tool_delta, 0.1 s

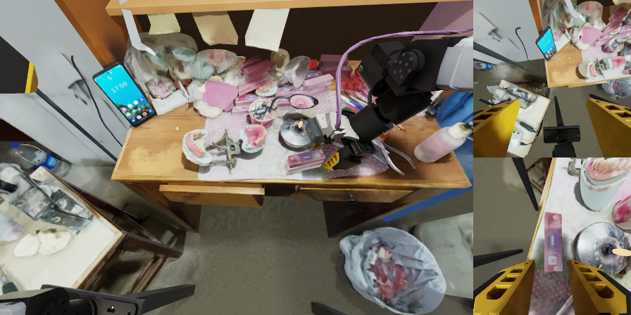R 165 405 229, -53 85 -8, -21 -4 98, 43. L -312 158 210, 7 89 45, 99 0 -16, 93. Camera 612, -5 87 49, 100 6 0

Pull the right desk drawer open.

R503499496499500499500 L500500500
